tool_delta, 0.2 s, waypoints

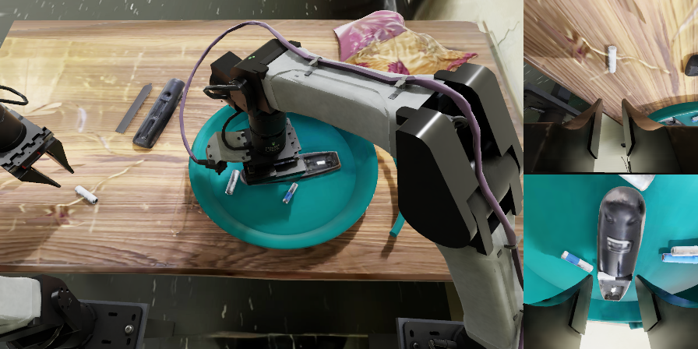R 37 560 291, 2 100 -5, -23 6 97, 58. L -362 498 246, 0 100 0, 55 0 84, 26. Camera 599, -2 90 44, 100 2 0

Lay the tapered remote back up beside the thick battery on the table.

R500500497500500500460 L500500500500500500501
